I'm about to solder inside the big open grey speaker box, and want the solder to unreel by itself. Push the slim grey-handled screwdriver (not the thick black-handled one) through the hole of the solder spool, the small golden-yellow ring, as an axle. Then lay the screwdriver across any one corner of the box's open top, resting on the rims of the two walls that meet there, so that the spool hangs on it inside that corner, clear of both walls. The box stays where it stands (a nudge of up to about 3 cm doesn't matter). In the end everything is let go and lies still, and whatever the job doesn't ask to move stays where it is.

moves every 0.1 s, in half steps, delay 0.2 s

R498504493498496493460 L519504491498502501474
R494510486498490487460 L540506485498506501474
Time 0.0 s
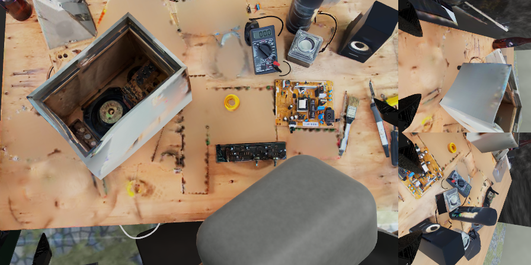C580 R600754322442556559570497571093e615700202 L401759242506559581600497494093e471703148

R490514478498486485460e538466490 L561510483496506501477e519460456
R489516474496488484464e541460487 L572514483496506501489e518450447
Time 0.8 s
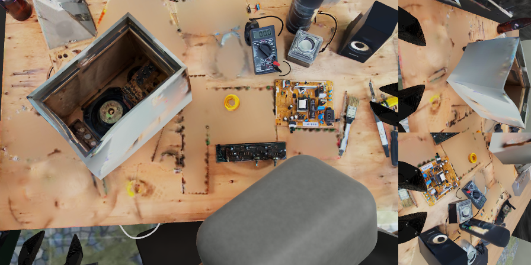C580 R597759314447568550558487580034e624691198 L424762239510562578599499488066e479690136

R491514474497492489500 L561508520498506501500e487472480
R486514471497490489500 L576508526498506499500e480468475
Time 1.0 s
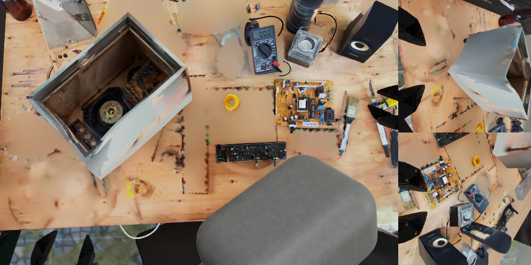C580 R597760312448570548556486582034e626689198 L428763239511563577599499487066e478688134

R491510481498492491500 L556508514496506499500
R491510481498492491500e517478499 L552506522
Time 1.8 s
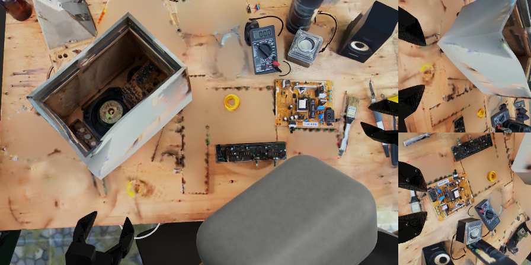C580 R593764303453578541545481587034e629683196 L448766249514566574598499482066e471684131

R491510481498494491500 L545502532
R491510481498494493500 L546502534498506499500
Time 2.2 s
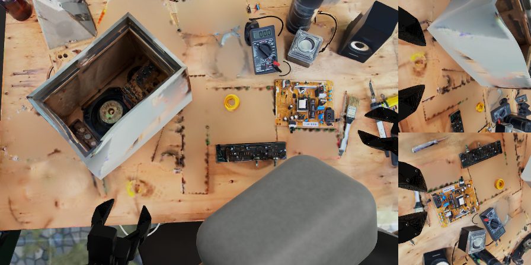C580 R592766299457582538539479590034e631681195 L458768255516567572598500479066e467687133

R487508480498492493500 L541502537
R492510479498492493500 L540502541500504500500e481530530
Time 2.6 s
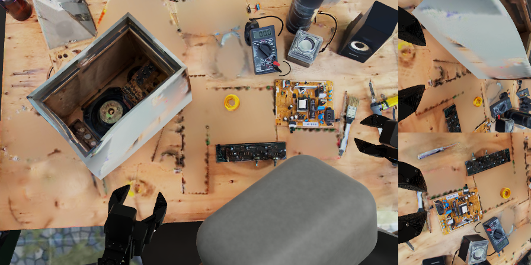C580 R590768295461585534532478592034e632679195 L466769264517568571597500477066e465694139

R487508480498494493500 L539504538
R489510480498494493500 L538504540500504500500
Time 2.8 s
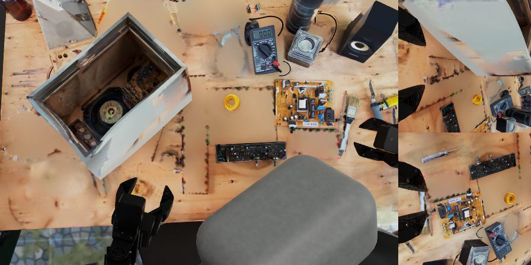C580 R590770293464588532528478593034e633678195 L471770268518570570597500475066e464698143

R492514477499492489500 L541512545
R485516473498488487500 L554510558498506499500
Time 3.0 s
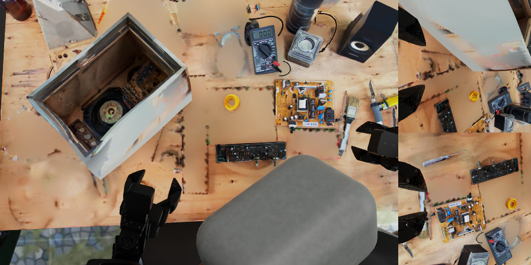C580 R589771290466589530525478594034e633677196 L475771272519570569596500473066e464703148

R489512480498492493500 L539506538e491528543
R487510480498492493500 L536506542500504500500
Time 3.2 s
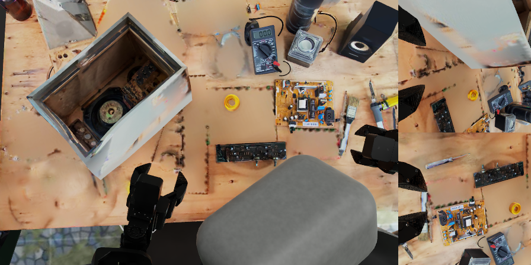C580 R588772289469590529522477595034e634677196 L479772276519571568596500472066e464705152

R493516475497492489500 L541514545498504501500
R484516470497490489500 L552514557498506501500
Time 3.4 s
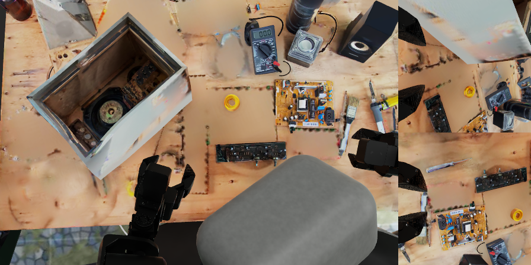C580 R587773287471591528519477595034e635676197 L482773281521571567596500471066e464709157

R487510480498494493500 L536506542
R487512482498492493500 L534508539500504500500
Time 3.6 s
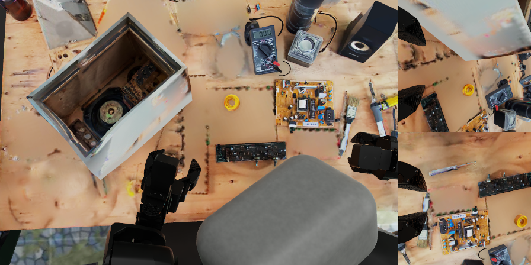C580 R587775284474593526515477596034e635676198 L486775285521572566595500470066e464712162

R489516480497490489500 L541518545498504501500e497520560
R484518477497490489500 L550518556498506501500e497522574
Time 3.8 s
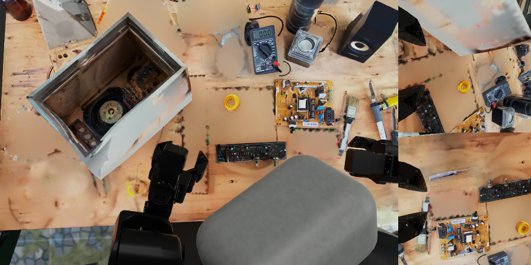C580 R586776282476594525512477597034e636676199 L490776289522572566595500468066e465714168

R486510485497494495500 L532510539
R486512483498492493500 L535510537500504500500
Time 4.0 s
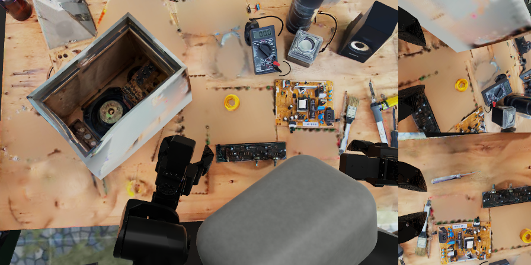C580 R585778280481595523507478597034e637677200 L495778295523573564594500466066e465716175

R491516483499490489500 L543520544498504501500
R483522474497490489500 L551520554498506501500
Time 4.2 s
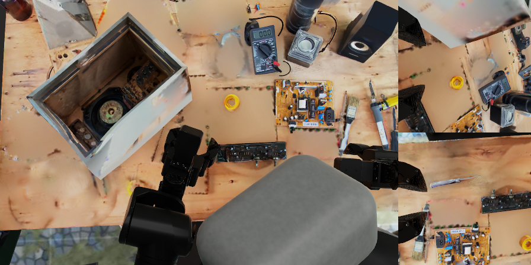C580 R585779279482596522505478597034e637677201 L497779298523573564594500466066e466718179

R488516484498494493500 L533512537e495506553
R486516485497492495500 L532516534498502501500e491504554
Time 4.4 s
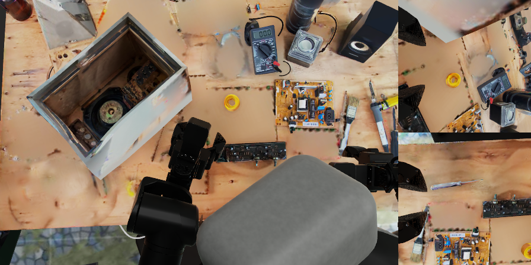C580 R584782276487597521500479598034e637679203 L503781303524574562593500464066e468719185

R493518488498492491500 L532524539497504503500
R490518485498492491500 L540520541
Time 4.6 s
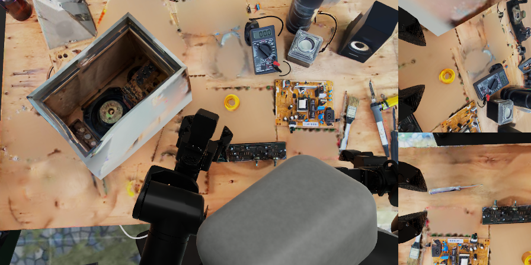C580 R583783275487597520498479598034e637680204 L505782306525574562593500463066e468719190

R489514486498494493500 L534516533498504499500
R493510490497496495500 L521510521e492498535
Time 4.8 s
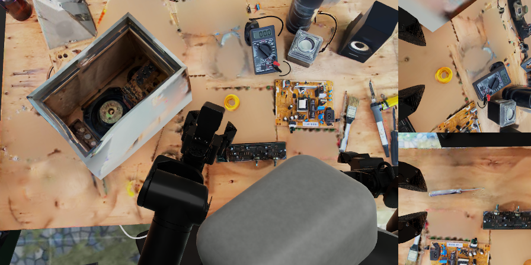C580 R582784274490598520495480598034e637681206 L509785310525575561593500462066e468720195

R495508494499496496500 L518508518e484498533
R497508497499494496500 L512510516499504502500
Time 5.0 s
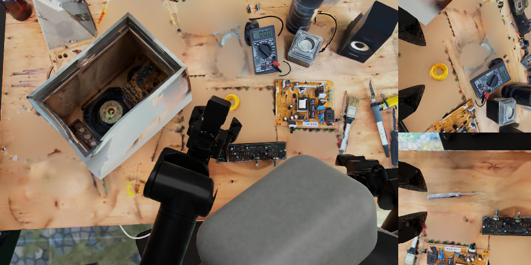C580 R582786272492598518493481598034e636683207 L513786313526576560592499461066e469719199

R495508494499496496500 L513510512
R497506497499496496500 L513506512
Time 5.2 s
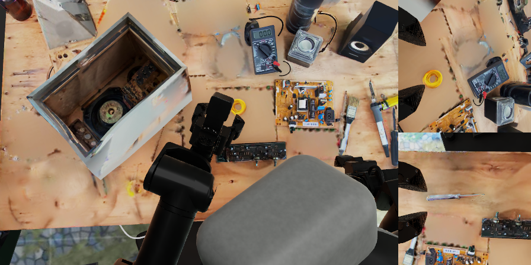C580 R581786272493598518491481598034e636684207 L513787314526576560592500461066e468719202

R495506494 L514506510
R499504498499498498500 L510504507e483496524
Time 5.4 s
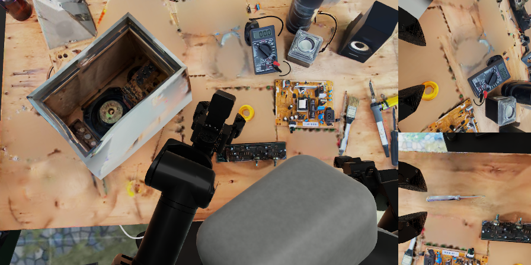C580 R581787271495598518489482598034e636685208 L514788315526576559592500460066e468719204

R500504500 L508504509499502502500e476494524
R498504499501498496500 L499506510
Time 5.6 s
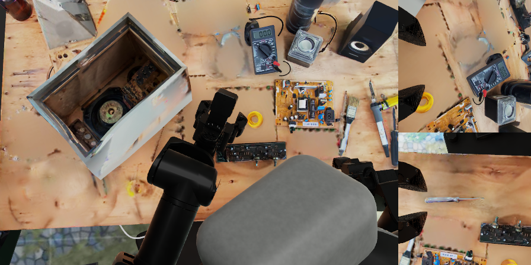C580 R581788271496598517488483598034e635685209 L516788316527576559592498460066e467719206

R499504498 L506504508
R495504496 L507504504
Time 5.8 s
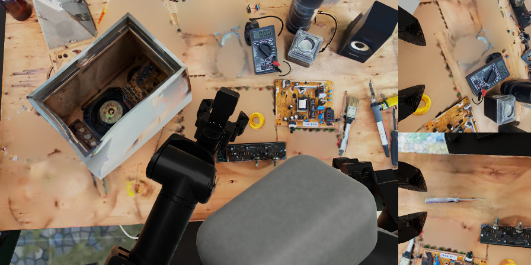C580 R581788271497598518487482598034e635686209 L516789317526576559591500459066e466718207

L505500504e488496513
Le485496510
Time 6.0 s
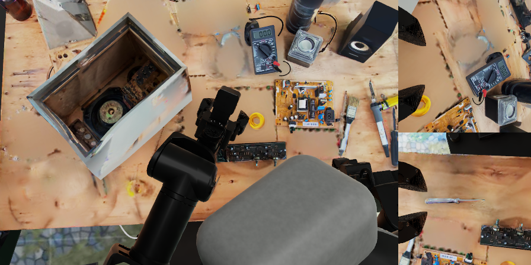C580 R581788271497598518487482598034e635686209 L516789317526577559591500459066e466718208

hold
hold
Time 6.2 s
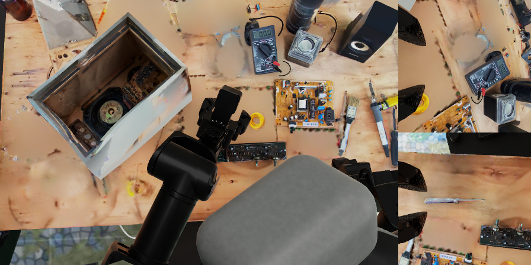C580 R581788271497598518487482598034e635686209 L517789317527576559591500459066e465718209

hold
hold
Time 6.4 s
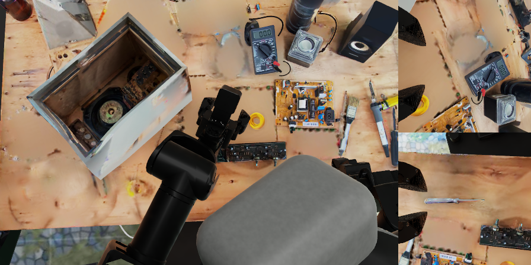C580 R581788271497598518487482598034e635687209 L517789318526576559591500459066e464718209

hold
R500506500 L518502489
R499514502500498500500 L535504481
R497520503 L557506469
R499522504 L566508467e519502493
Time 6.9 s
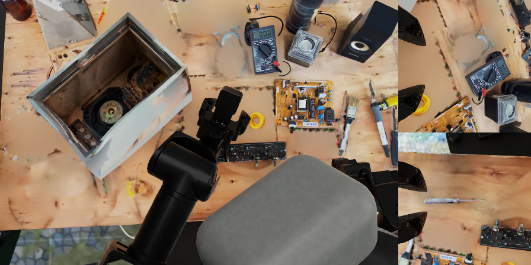C580 R581790271497598517487482598034e634687209 L519790316526577559591500459066e466718208

R497516503 L552508473e506500500
R499518504 L544518478
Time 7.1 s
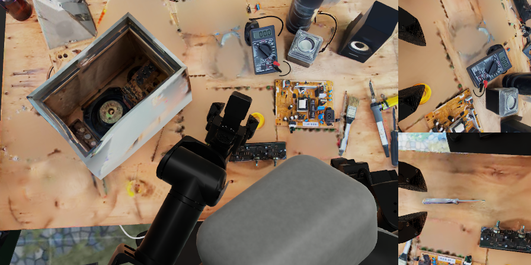C580 R581792271497598517486482597034e634688209 L526791313526576559592500460066e468718208

R496524505 L545524480
R499528504 L545536482
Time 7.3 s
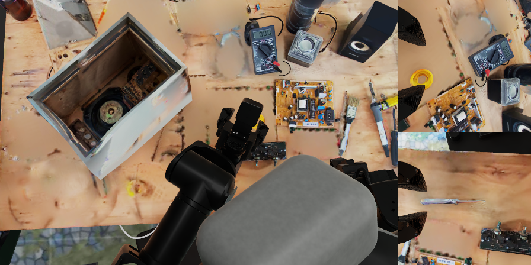C580 R581793272497598518486482597034e633689210 L529792311526576559591500459066e469719207

R496528505 L529540492e507496519
R497522503 L510532503e493496525
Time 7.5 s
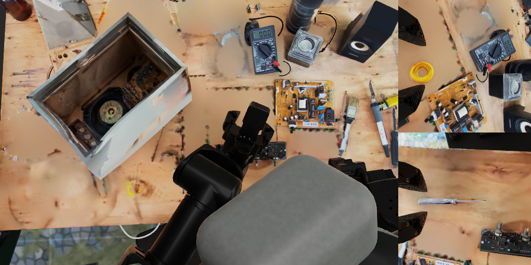C580 R581796272497598517486482597034e632690210 L535795309527576559591500459066e471719208

R497516503 L500520506
R498508501500498500466 L497508503499502502464
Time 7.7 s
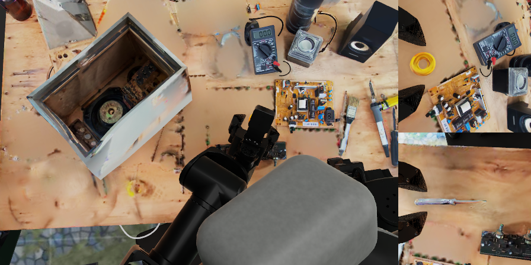C580 R581798272498598517486482597034e632691210 L536798309527576559591499459066e472718209

R498502501500498500466 L500502500500500500464
R500498500500500500475 L501498502500500500471
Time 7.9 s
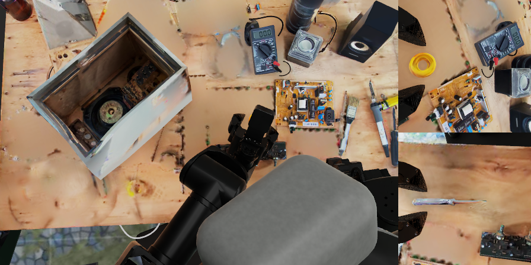C580 R580799272497598517486482597030e631692210 L536800309526577559591500459063e471718210

R502496499500500500488 L501502498498500499488
R502498499500500500488 L501502498498500499488
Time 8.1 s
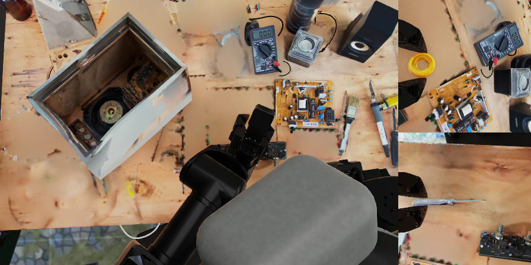C580 R580799272497598517486482597012e631692210 L536800310526576559591500459043e471718211

R502500499500500500488 L501502498500500500488
R502478501500496500490 L493480490
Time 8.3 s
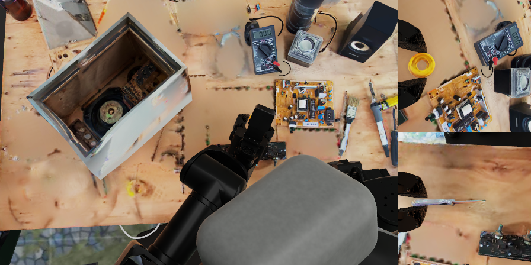C580 R580799272497598517486482597012e631692210 L536800310526576559591500459043e471718211

R499456502 L485458481504500499490
R491428510500482500490 L474426474523500499490
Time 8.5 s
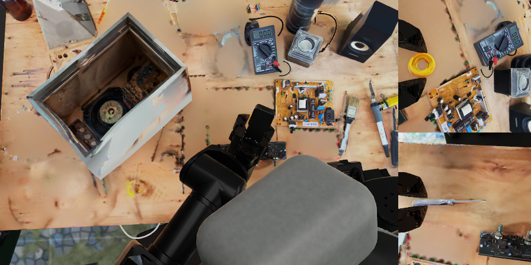C580 R580798272497599517485483597012e632691210 L535799308526577558591500459043e470718209

R480412513500468500490 L465410463535500500490e418500418
R465402527502462499490 L461408441537502501490e409490407
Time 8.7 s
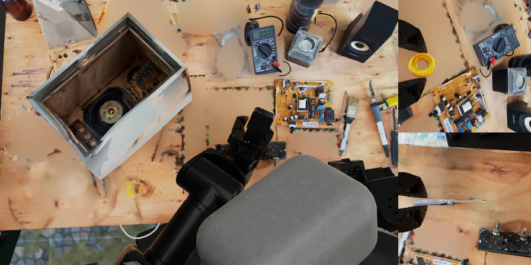C580 R579791272496599516481483597012e635688213 L533791307526572564591503459043e465719204

R451400532502464501490 L458404438540502499490
R436406542501464502490 L456410435540502499490
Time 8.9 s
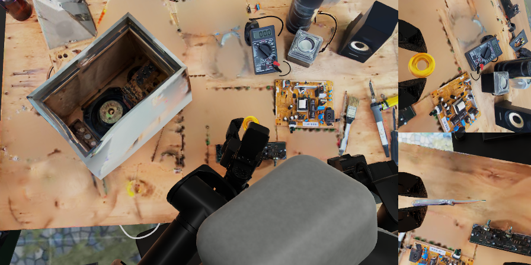C580 R577784274495599516471483594012e638686216 L529784304526565571591507460043e459718197

R429412550502464501490 L455418433537502501490
R420422558504464501490 L454422436537502501490
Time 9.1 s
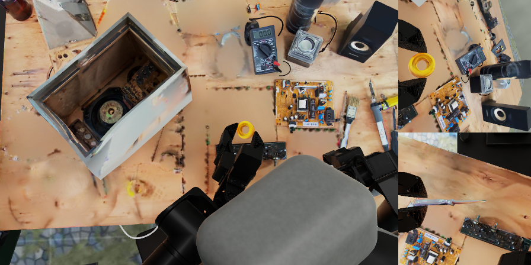C580 R572775276493599514459484590012e640685222 L525774298526554580591513461043e450716188

R414428560505462504490 L455424441538502499490
R422442554503468503490 L460442451531502501490e459462446
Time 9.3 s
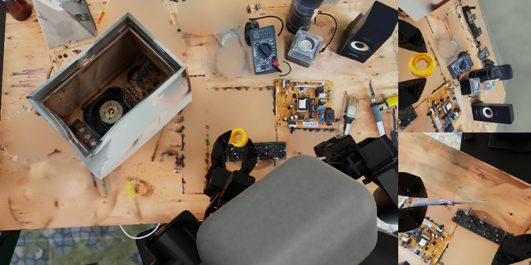C580 R565766281492599513448485584012e640687229 L520766293526542587591519463043e443712180

R434454547504476501490 L468456459525500501490e474470459
R438462540504478501490 L468458468523500499490
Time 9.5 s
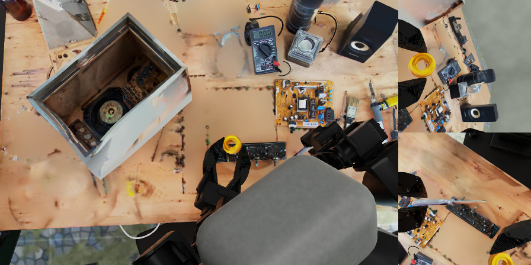C580 R557760286489599512438484577012e637691237 L516758287527530591591524465043e437708175

R457474527501484502490 L477476479515500500490
R456476529501486502490e477510558 L479478479514500502490
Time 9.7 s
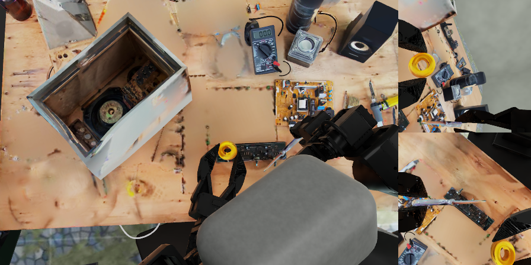C580 R549755290488599512430484570012e632696244 L512752283527519594591527468043e434705171

R449476531500480500490e467510571 L477462479523500500490
R441470539502476499490 L471464473525500501490
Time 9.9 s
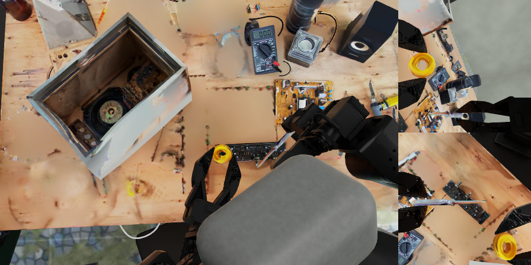C580 R546754292487599511428483567012e630697248 L510751282527516595591528469043e433704170

R458478529502486501490 L478480481515500500490
R454480528501486502490 L480480484515502500490
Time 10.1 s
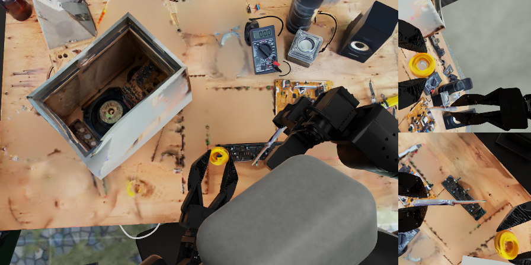C580 R541751295487599510423484562012e627699254 L508746280527508596591531472043e431702169

R446480528500480500490e465494571 L475466484523502500490
R435474537502478501490e457488583 L468466482525500501490
